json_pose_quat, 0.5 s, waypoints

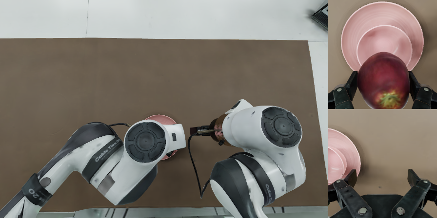R 482 -165 145, 0 10 -99, 5 -99 -10, 87. L 447 27 135, -3 -1 -100, -58 -81 3, 73. Camera 469 5 759, 15 -2 -99, 0 -100 2
{"right": {"position": [0.482, -0.165, 0.145], "rotation": [0.050, -0.998, -0.025, -0.002], "gripper": 0.087}, "left": {"position": [0.447, 0.027, 0.135], "rotation": [0.011, 0.952, -0.306, -0.012], "gripper": 0.073}}

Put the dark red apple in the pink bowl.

{"right": {"position": [0.473, -0.190, 0.154], "rotation": [0.043, -0.998, -0.037, 0.001]}, "left": {"position": [0.456, 0.014, 0.128], "rotation": [-0.003, 0.952, -0.306, -0.002], "gripper": 0.034}}
